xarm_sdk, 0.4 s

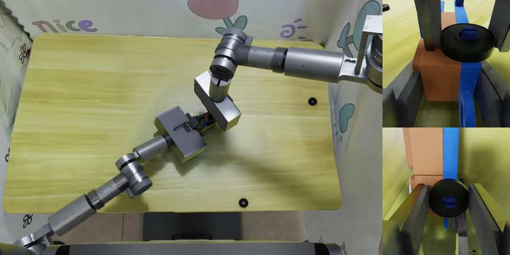R 439 -69 52, 0 0 -100, -83 -56 0, 25. L 441 -58 23, 53 -78 -34, -83 -56 0, 27. Camera 87 2 995, 32 0 -95, -1 -100 0
right.set_servo_cartesian([438.7, -69.4, 51.7, -179.8, 0.2, -56.1])
right.set_gripper_position(268)
left.set_servo_cartesian([441.4, -57.6, 23.1, -179.4, -70.3, -56.7])
left.set_gripper_position(284)

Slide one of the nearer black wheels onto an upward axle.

right.set_servo_cartesian([438.2, -69.6, 50.9, -179.9, 0.2, -55.9])
right.set_gripper_position(453)
left.set_servo_cartesian([441.5, -57.6, 23.2, -179.5, -70.3, -56.6])
left.set_gripper_position(142)
